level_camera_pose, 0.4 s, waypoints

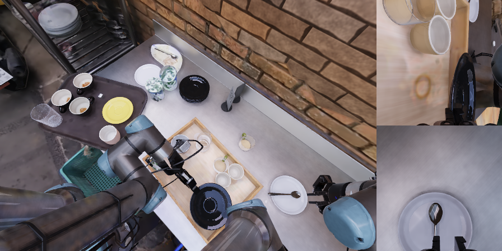R 422 631 7, 0 100 0, -2 0 -100, 19. L 29 660 36, 59 56 -58, 40 -83 -39, 4. Camera 766, 0 92 40, 100 0 0
R605658252500600500498500400019 L507665259559556442540417461004

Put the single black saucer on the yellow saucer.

R605658252500600500498500400020 L507664259560555441539416462000
